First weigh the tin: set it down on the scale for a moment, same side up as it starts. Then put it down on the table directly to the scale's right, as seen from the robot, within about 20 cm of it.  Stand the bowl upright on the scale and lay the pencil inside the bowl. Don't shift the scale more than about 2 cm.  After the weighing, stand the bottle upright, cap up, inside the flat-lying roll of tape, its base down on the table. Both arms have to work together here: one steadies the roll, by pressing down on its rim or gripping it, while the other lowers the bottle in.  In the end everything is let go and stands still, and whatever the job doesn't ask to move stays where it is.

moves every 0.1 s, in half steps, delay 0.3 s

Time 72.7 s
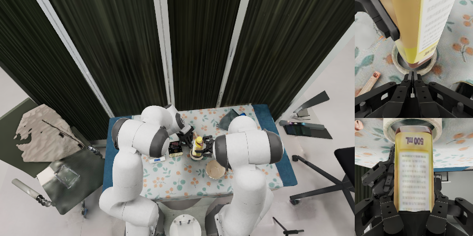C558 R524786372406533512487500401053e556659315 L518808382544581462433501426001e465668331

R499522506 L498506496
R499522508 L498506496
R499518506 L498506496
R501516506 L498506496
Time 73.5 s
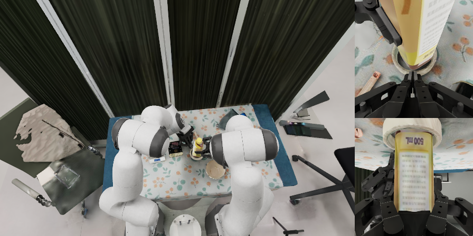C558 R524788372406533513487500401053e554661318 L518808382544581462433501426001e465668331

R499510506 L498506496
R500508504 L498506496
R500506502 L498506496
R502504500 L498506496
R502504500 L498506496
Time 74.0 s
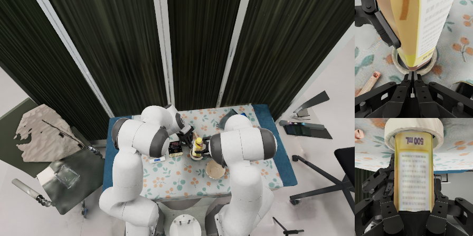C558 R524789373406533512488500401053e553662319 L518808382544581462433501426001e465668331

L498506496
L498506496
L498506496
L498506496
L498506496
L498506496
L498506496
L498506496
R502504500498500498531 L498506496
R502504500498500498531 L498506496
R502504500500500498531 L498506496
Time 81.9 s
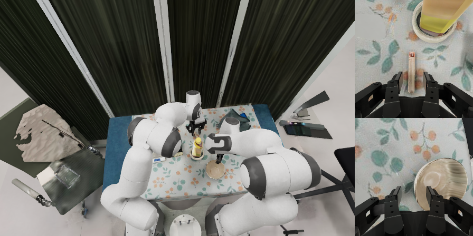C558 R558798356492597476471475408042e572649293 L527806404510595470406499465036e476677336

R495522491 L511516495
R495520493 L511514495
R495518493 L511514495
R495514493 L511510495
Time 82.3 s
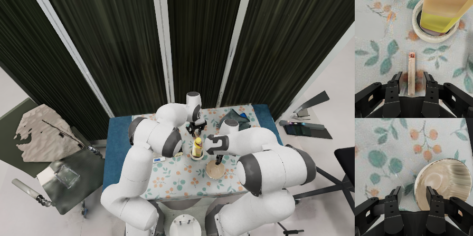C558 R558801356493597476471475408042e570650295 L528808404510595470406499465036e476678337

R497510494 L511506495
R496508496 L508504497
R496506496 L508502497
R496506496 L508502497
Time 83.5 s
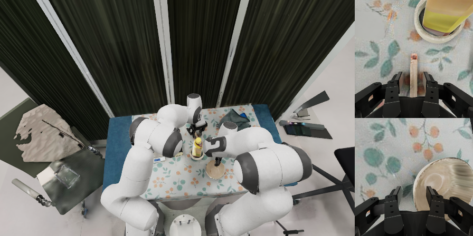C558 R557804354493597477472476407042e569650297 L529810403511595471406500465036e477679337

L498496500
L498496500
L498496500
L498498500
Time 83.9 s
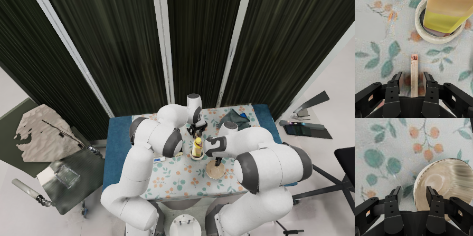C558 R557804355493597477471476407042e569650297 L529810403511595471406501465036e477679337

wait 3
L498502500
L498504500
R500498500500500500460 L498504502500500500464
R500498500500500500460 L498504502500500500464
R500498500500500500462 L500502502502498500467
R500498500500500500471 L500502502502498500476
R500498500500500500481 L500502502500500500486
R500498500500500500490 L500502502500500500488
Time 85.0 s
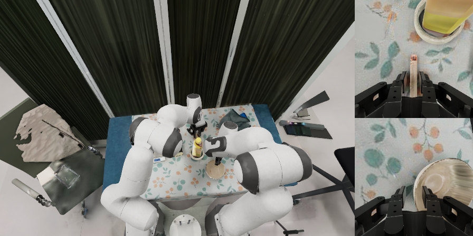C558 R557804355493597477471476407024e569650297 L529810403511595471406501465019e477678337

R500498500500500500494 L500502502500500500488
R500498500500500500494 L500502502500500500488
R500498500500500500494
hold
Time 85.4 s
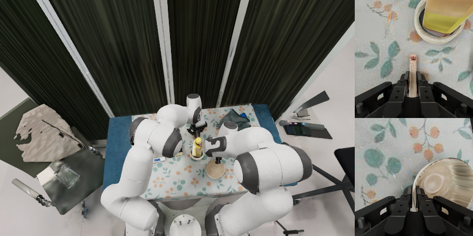C558 R557803355493597478471476407006e569650297 L529810403511595471406501465012e477678337

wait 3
R500472502 L500476504
R501446506 L499450506
R507436531 L487422509
R512434554 L477402506
R520440571498500502494 L468392502
R527458581 L444404496496498502490
R528474588496496498494 L425424490
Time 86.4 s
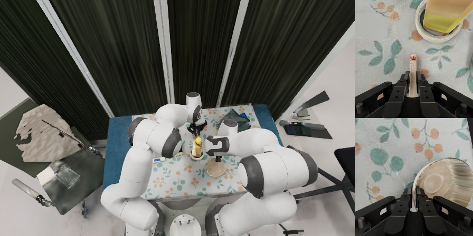C558 R557798357493597479472478407006e571649294 L529806405512595473406502465012e475676335

R532490592494494497494 L407440484496496504490
R526504571492494497494 L424460479
R524510575492494499494 L422468475
R519510579492494499494 L420470473496500504490
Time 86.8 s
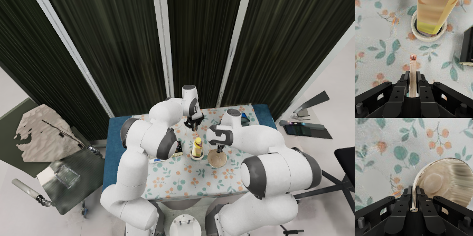C558 R560790369492598481471479407006e572649293 L522793407514595473407503463012e471670331

R520508591492494501494 L411470472496498504490
R516508574492494501494 L424472473
R507506579492494501494 L421472469
R499506584492494501494 L417474465498500502490
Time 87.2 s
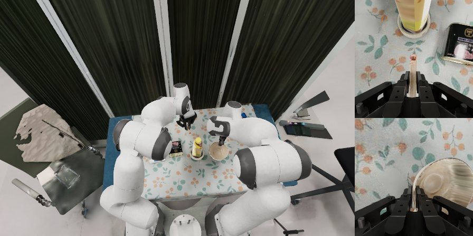C558 R563789380493598481472480406006e568651301 L511789406514595473408502461012e466666328

R492504594492494503494 L410476460498498502490
R491506578492494503494 L425480466
R475508576492494503494 L424484461
R462508574492494503494 L422488459498500502490
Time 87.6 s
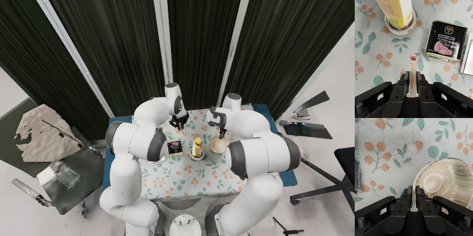C558 R564787391494598480473479406006e564654308 L500787405515595473409502459012e462662324

R447504581494492503494 L415490454500498504490
R453506565494494503494 L430492462
R443506558494494503494 L426492462
R432508551494496503494 L424494461502500504490
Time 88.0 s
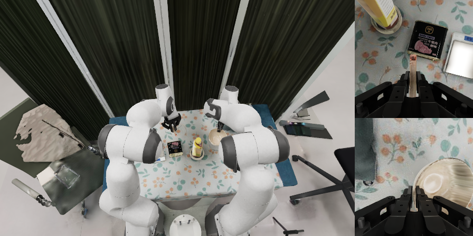C558 R561786402495598480474479406006e560658315 L488786401515595472410502457012e458659321

R420504551494496503494 L412496458
R431506541494498501494 L428496464502500504490
R424506536494498501494 L424494463
R416506531494498501494 L422494461502500504490
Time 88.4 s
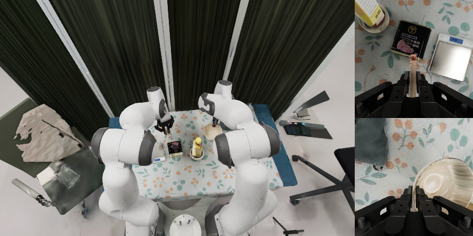C558 R554785411495598480478479405006e556662320 L478786396516595472411502454012e455657317

R406504530494500501494 L412496458502498504490
R423506524494500501494 L430494464
R417506519494500501494 L426496464
R414506515492500503494 L422496461502500504490
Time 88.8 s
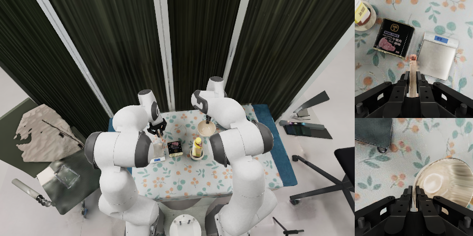C558 R543783416495598480480479404006e553665323 L467786392517595473412502453012e451655313

R404506511492500503494 L414496458
R420506509494500501494 L429496466
R417508503494500501494 L426494464502500504490
R412508494494500501494 L424496463
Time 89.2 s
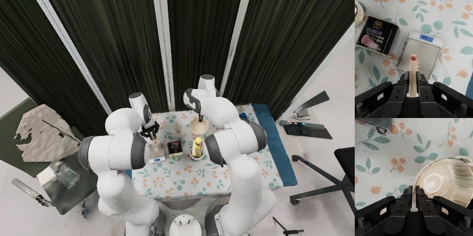C558 R532782418496598479481479404006e549667324 L456787387518595473413502450012e448653310

R403508489494500501494 L414496460502500504490
R420508491494500501494 L429496466
R419508483494500501494 L427496466502500504490
R418508475494500503494 L426496464502500504490
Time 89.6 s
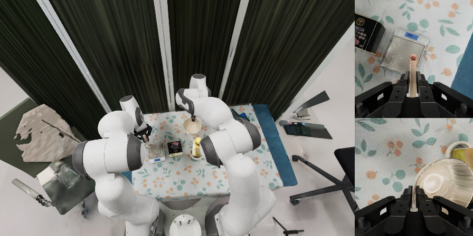C558 R520782418496598479482479404006e545669325 L445787383518595474414502449012e445652307

R409508468494498503494 L418498461499500506490
R426508474494500503494 L433496468
R423508467494500501494 L441496471500500504490
R422508461494500501494 L450496476
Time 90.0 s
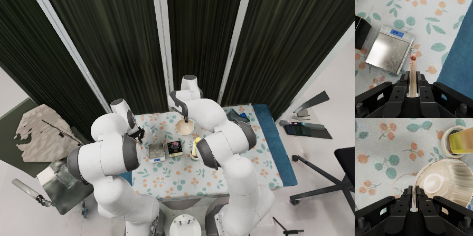C558 R509781416496598479483479404006e542669324 L435787378519595474415503447012e443651305

R415510454494500501494 L451496474
R430510462494500501494 L460496479
R428508460 L468496482
R426508458496500504494 L473494485500502504490
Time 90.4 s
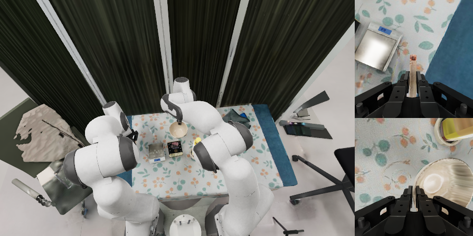C558 R498781411497598479484478404006e539670322 L426788375519595475416503445012e441651303

R417508453 L475494485
R430506462 L479494488
R426506460498500504494 L483494490
R424506459 L487494491500504504490
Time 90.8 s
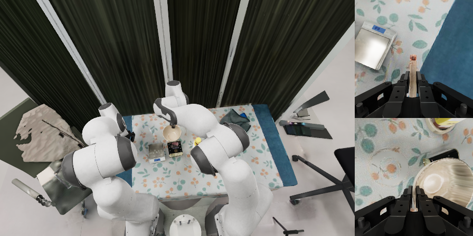C558 R488782405498597478486478404006e536670320 L422788373520595475417503445012e440651303

R415506454498500504494 L489496493499504506490
R430506464 L491496493499504506490
R426516464 L491496493499504506490
R424528463500500504494 L493494493
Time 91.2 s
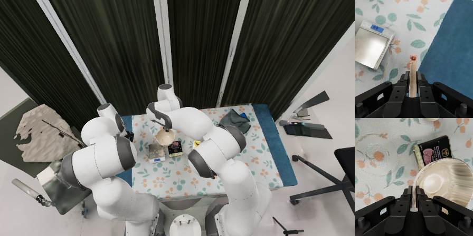C558 R478782398498597477487477404006e533670318 L421788373520595475417503444012e440651302

R427532468 L496496496
R440554477 L498496498
R455566487
R470568497
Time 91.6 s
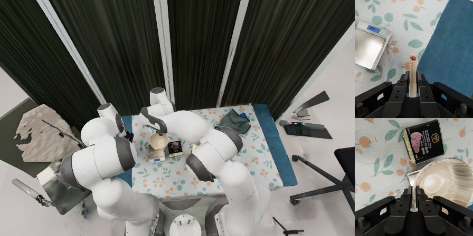C558 R469782392498597477488477403006e530670316 L420787372518595474415501447012e440651302

R480564502
R483556504
R483548504
R481540504
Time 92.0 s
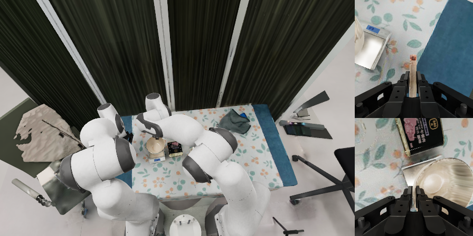C558 R464789388498597477489477403006e527672316 L420787372517595475416501446012e440650301

R481536504
R482532502
R484530502
R484530502
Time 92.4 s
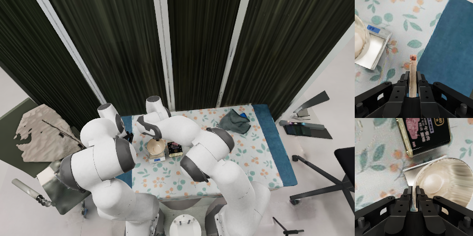C558 R464794389499597477487477403006e525675317 L420787372517595475416501446012e440650301

R483530504
R484528502
R484524502
R484520502
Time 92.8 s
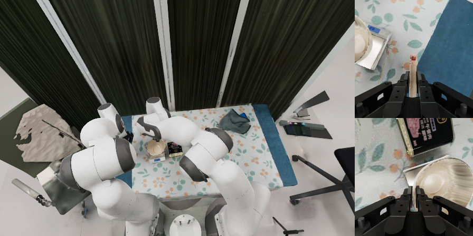C558 R464796389499597477487477403006e525676317 L420787372517595474416501446012e440650301

R483516504497498506494
R483516504497498506494
R485514504
R492512503
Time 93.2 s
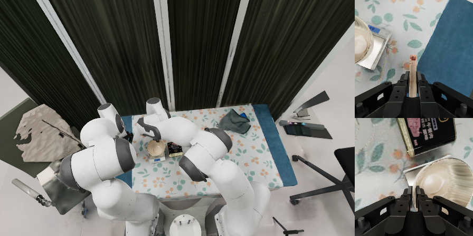C558 R464798389499597477487477404006e524677318 L420787372517595475416501446012e440650301

R498506504
hold
hold
hold
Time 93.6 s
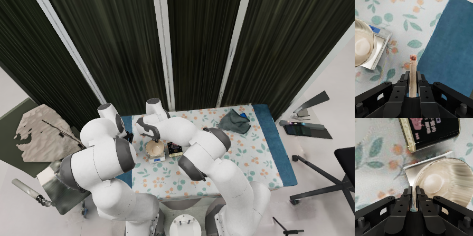C558 R462799389497597476488476404006e523678319 L420787372517595475416501446012e440650301

hold
hold
R500502498500500498530
R500502498500500498530
R500502498500500498527
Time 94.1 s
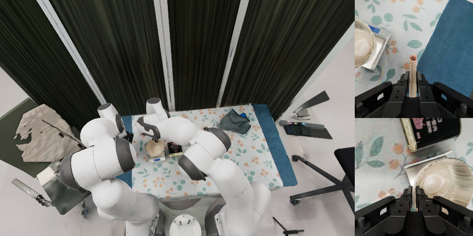C558 R462799389496597476488476404006e523678319 L420787371517595474416501446012e440650301

R500498498500500498518
R500496500500500500509
R500494500
R500494498
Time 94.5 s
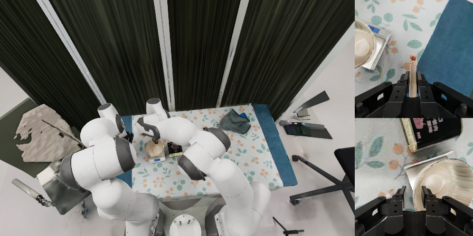C558 R462800389497597476488476404031e523679319 L420787371517595474416500446012e440651301

R502496498
R502496496
R502496496
R502496496
R502496496
R504470504
R505442511
R518418520
R531404528500500498500
R545400531
R540426523
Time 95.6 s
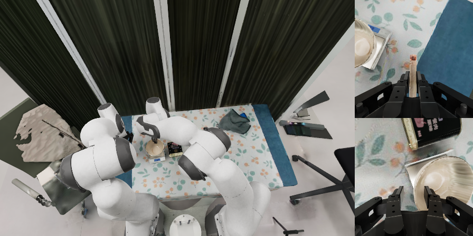C558 R461797390496597476488476404035e524678319 L420787372517595474416500446012e440651301

R556446522502500496500
R570462526505500494500
R587470530505498494500
R580476519
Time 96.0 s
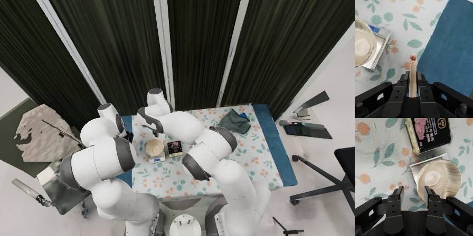C558 R465784395495597478488477403035e528673317 L420787372517595474416500446012e440651301

R587474518502498496500 L516500502
R591472516504498496500 L532500504
R597470519504498496500 L546500505
R581474511 L544500503
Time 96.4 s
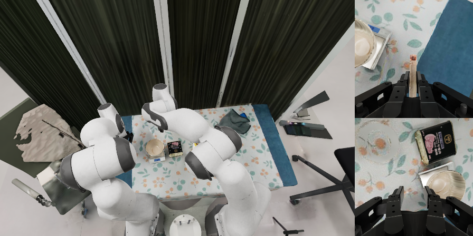C558 R473780401496598481487481403035e531671317 L420787372517595474416500446012e440651301

R583474515504498498500 L562500505500498498490
R587474518506496499500 L578498505502498496490
R594472521506496499500 L596498507502498496490
R577478515506498499500 L582498503
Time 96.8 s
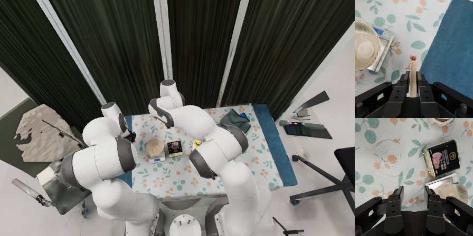C558 R484776406498599483486483402035e535668317 L424787373516595474415500448012e441651301

R567480511506498501500 L586498502502498498490
R559484511506498501500 L590496502
R559484511506496499500 L600496503504498496490
R547490507506496499500 L579496499
